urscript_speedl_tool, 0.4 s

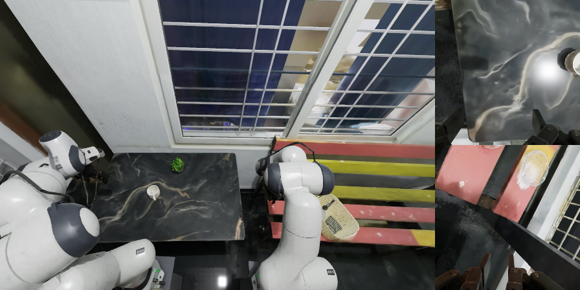R 396 1123 457, 2 85 -52, 42 -49 -77, 27. L -591 835 428, 1 100 0, 100 -1 -3, 87. Camera 1081, 2 77 64, 100 -3 0

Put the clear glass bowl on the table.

speedl(in_tool([0.084, 0.039, 0.070, -0.09, 0.13, 0.01]), a=5) # right
rq_move(178) # right
speedl(in_tool([0.000, 0.000, 0.000, 0.00, 0.00, 0.00]), a=5) # left
rq_move(0) # left
